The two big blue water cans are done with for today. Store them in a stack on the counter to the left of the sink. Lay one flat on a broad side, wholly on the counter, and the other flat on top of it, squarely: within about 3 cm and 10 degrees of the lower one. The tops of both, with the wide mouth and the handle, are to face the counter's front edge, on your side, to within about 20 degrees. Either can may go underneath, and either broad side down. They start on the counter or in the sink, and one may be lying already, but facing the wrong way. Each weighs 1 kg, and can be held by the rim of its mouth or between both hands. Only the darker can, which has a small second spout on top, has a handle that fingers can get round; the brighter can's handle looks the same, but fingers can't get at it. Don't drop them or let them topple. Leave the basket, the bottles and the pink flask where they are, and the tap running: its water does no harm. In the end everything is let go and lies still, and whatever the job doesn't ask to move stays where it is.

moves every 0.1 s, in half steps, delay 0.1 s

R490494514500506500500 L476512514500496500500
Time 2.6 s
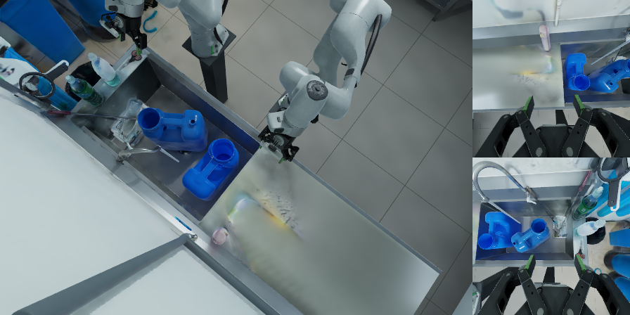C579 R390781415470588464422499563088e494736523 L531777302470587461422501562088e610735431

R479490526500510500500 L452524526502494499500
R470484541500516500500 L429534537502490499500
R470484538500516500500 L434528531501492502500
R469480543500518500500 L430530532501492502493
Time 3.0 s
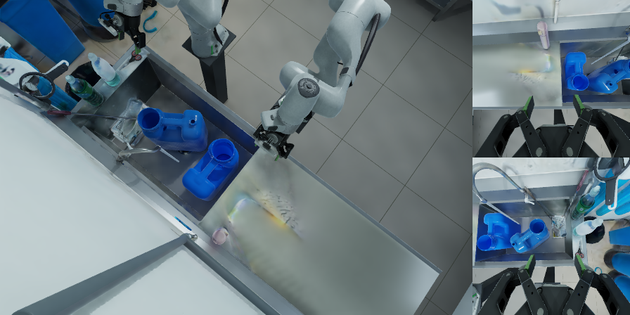C579 R388781417469588464424500565088e496736522 L526780305473588461420502560088e609735431

R469476546500518500500 L425532532502492503493
R466474553501520502500 L416536537502490503494
R473476545503516501500 L430530529502492503500
R473476548502518499500 L427532529502492503500
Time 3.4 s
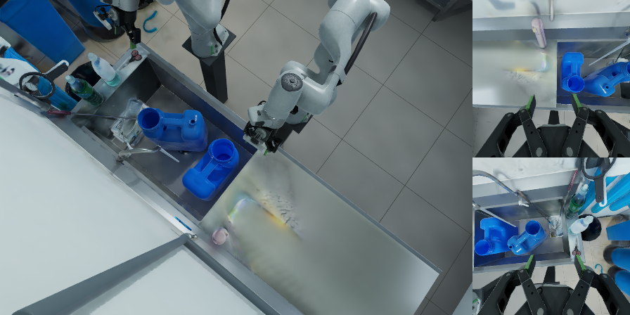C579 R384779422467588466429500570088e498736520 L517784311475588460417502556081e608734431

R472476551502518499500 L424532531505490504500
R468474556500520500500 L414536538505490504500
R473478545501518502500 L428530530504492502500
R474476547501518502500 L426532530504492502493
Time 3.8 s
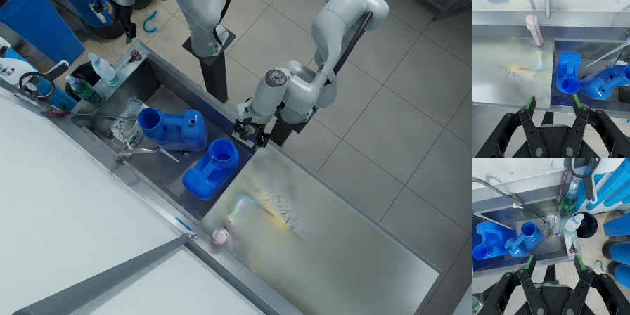C579 R380777428464588469434500575088e500736518 L508789316477589460415502552081e605731429

R477476550503520501500 L421532533505492504493
R474474557502520499500 L410534538505490504494
R478478549502518499500 L424524531505492504500
R477476550500518500500 L421524533505492504500
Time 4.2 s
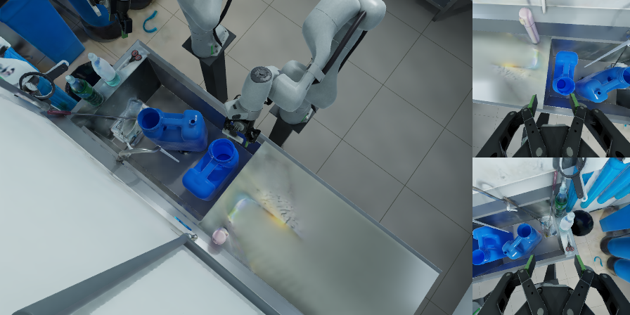C579 R377775433462588472440500580088e502736516 L499795320479589459412502548074e601728427

R476478553500518500500 L415526535505492504500
R474476557503520501500 L406530541507490503500
R478478549503518501500 L422524532507492503500
R485482535502512499500 L420526531507492503493
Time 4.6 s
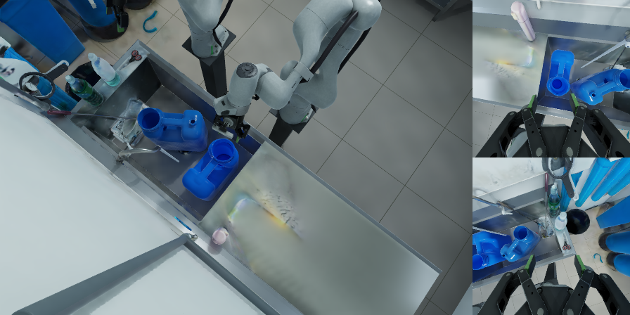C579 R374773438460588474445500584088e503736514 L491799325481589459411502545075e597725425

R492488523502508499500 L417526528507490503493
R494490516502506499500 L410530531507488503493
R495492513 L423524522507492503500
R495492513 L419526524507492503500
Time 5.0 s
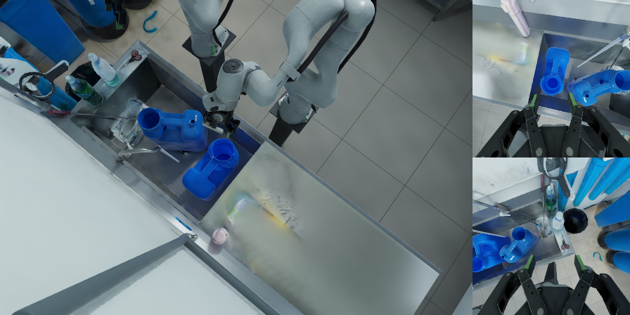C579 R373772441460588475448500585088e504736513 L480804332483590459409502541068e589720422

R495492513 L416528527507490503500
R495492511 L408532532507488503500
R496494508 L424524524505490504500
R498498504 L421526523504490502493
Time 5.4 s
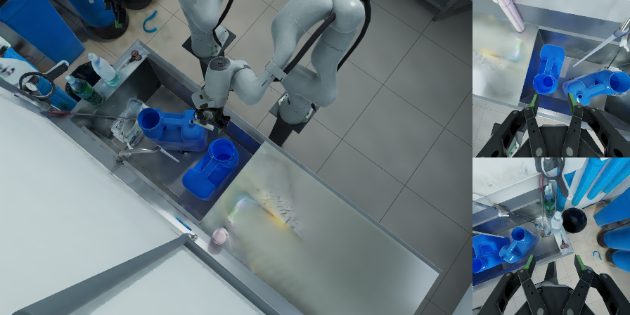C579 R373771442459588476449500586088e504736513 L472809336485590460407501537068e582718419

L418526523504490502493
L410530528503490501493
L424524521503492501500
L420524521506492501500
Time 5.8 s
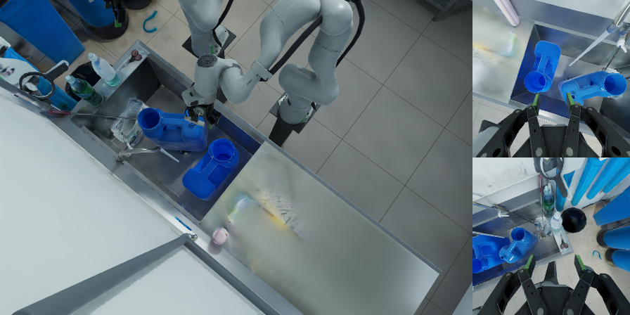C579 R373771443459588477450500586088e504736513 L463814342487591460405500532061e573716416

L417526524506492501500
L408530529506490501500
L422524525506492501500
L422524528507492503494
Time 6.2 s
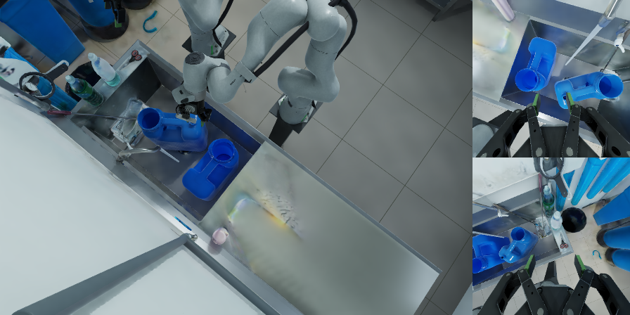C579 R373771443459588477450499586088e504736513 L452819347489591460404501528061e563714410

L420522529507490503494
L414526533506490501494
L429516527506492501500
L428514526506490501500
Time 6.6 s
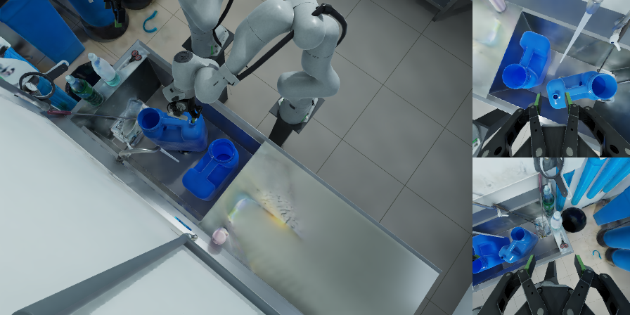C579 R373771443459588477450499586088e504736513 L442825352490592462403500524055e553715404

L428512526504490499500
L421520533504488499500
L437518522499490498500
L434526517495490496493
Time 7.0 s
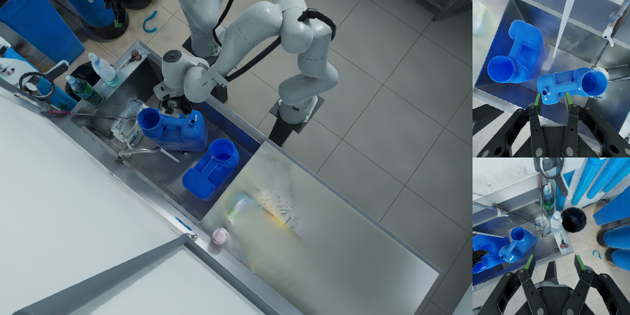C579 R373771443459588477450499586088e504736513 L433828358490594467402497520055e545717402

L428534519491488494493
L414540523491488494493
L426534512489492495500
L421538513489492495500
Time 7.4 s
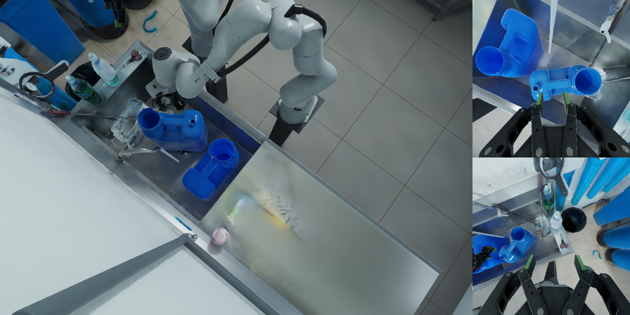C579 R373771443459588477450499586088e504736513 L425831363492595469401497515048e538722407

L418540518492490496500
L409542524497488495500
L424534516495490496500
L426544510496492498495
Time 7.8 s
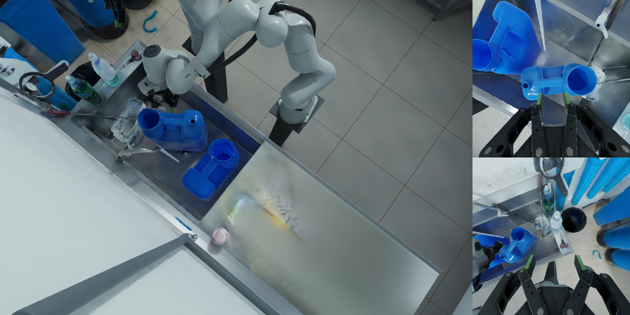C579 R373771443459588477450499586088e504736513 L415837369496595468401499511048e527732413

L432550508496492498495
L438550509497490499495
L446544506497492499500
L457540498497494499500
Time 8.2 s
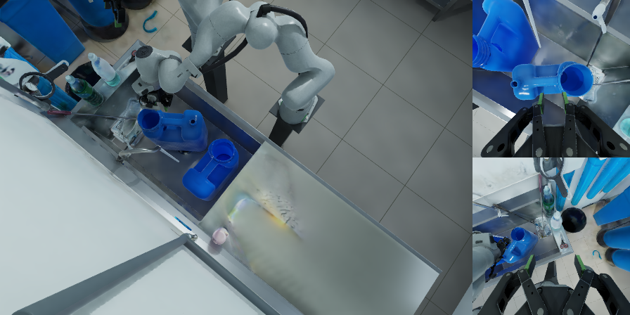C579 R372771443459588477450499586088e504736513 L408843371497595468400500508043e520740415

L468536493
L476532490
L480528489
L482526491
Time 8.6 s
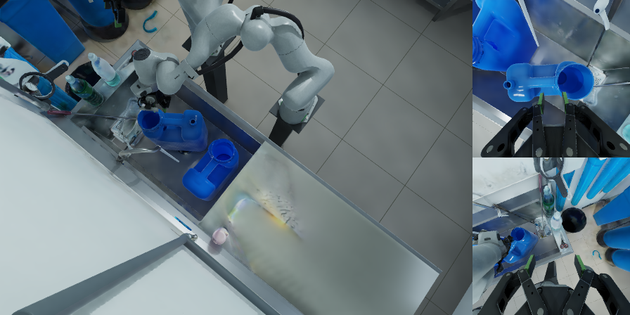C579 R372771443459588477450499586088e504736513 L406848371498594467400500507043e517744416

L480524492
L479524490
L476524490
L474520491
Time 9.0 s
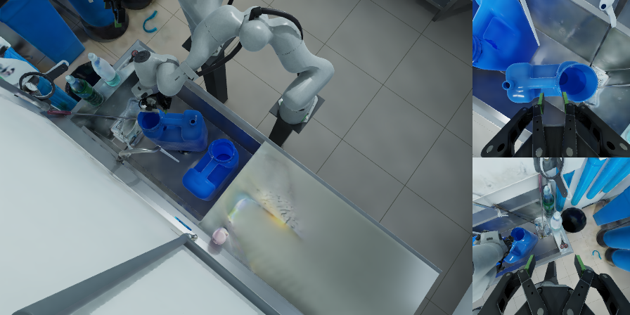C579 R372771443459588477450499586088e504736513 L406851370499594467400501506043e516745416

L474516491
L474510494
L475508495
L475506495
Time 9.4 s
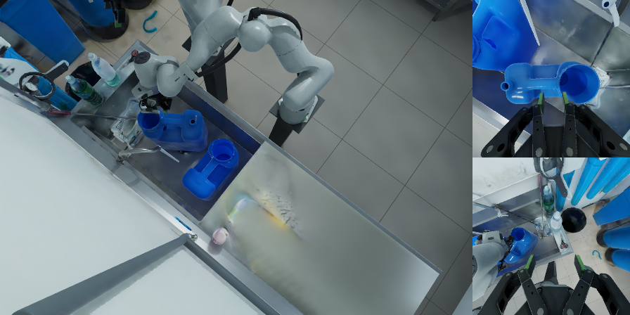C579 R372771443459588477450499586088e504736513 L406853370500594467400502505043e515747416

L477508494
L478508493
L485506493
L492504496
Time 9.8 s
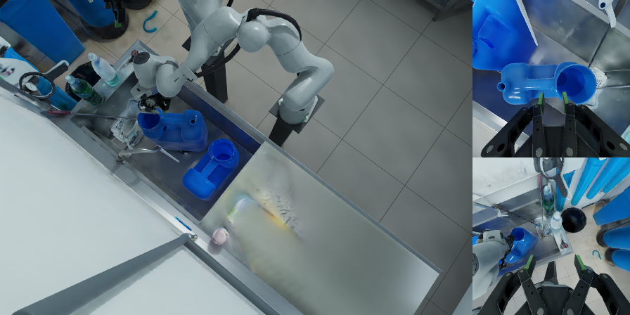C579 R372771443459588477450499586088e504736513 L404853369498594467400500505043e514748416

L496498498
L500496500
L502492499
L503494498
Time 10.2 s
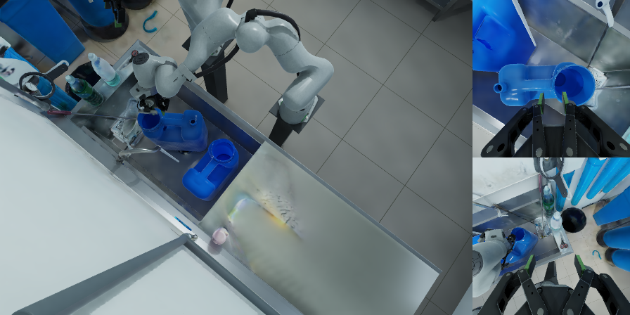C579 R372771443459588477450499586088e504736513 L403854369498594466400500506043e513750416

L506494498
L506496501
L507498503
L507498503
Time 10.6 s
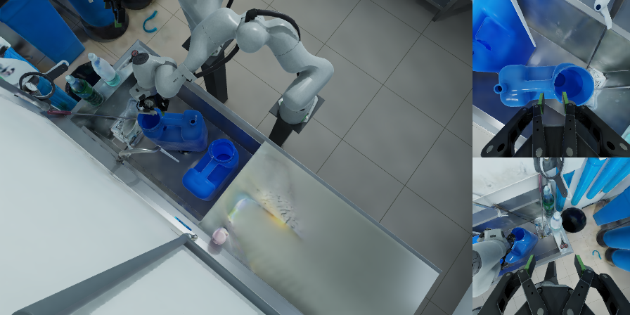C579 R372771443459588477450499586088e504736513 L402854369498594466400500506043e513750416

L507498503
L507498503
L507514495
L506532491
L506548484
L504560478
L498568472
L495572472
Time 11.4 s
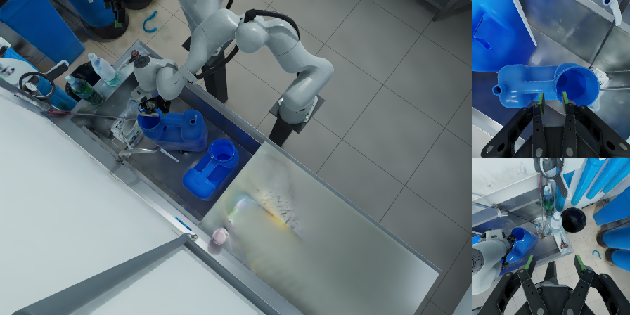C579 R372771443459588477450499586088e504736513 L404858367499594467400501505043e512751416

L494560477
L493548483
L493532490498502501460
L491520497499502503460
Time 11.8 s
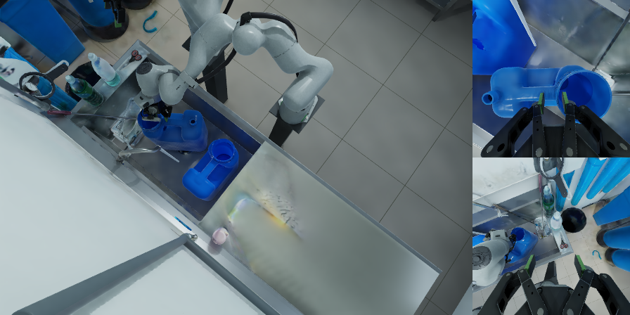C579 R372771443459588477450499586088e504736513 L404865364499594466400501505043e510755416

L490512500499502503460
L493512500501500502474
L499514498502500499490
L499514498502500499490
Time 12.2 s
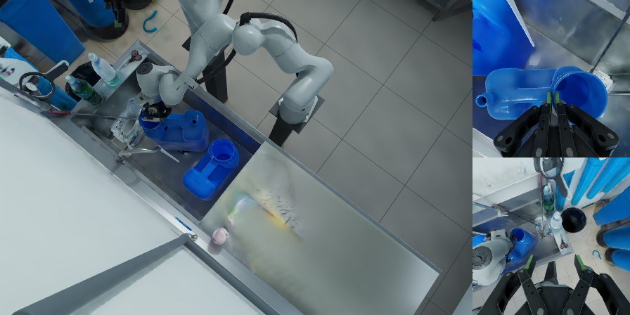C579 R372771443459588477450499586088e504736513 L403865364498594466400500506010e510756416

L499514498502500499490
L499514498
L500514500
L498512501
L498512501
L512502499
L524492496
L537482494
L550472492
L561460489
